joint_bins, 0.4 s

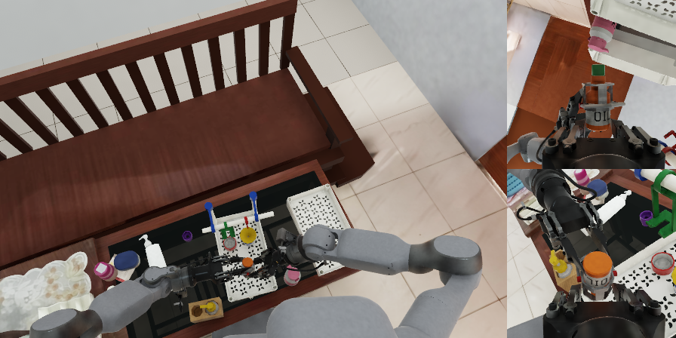R joints 3 46 -73 105 69 -28 -17, 303 68 205, -12 70 -71, 91 -20 -35, 44. L joints 26 -27 61 -90 107 32 -48, 318 82 245, 20 -98 -8, 91 22 -35, 35. Camera 65 52 1461, 44 -1 -90, -3 -100 -1

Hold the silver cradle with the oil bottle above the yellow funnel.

128 128 128 128 128 128 128 0 132 126 126 132 129 130 127 0
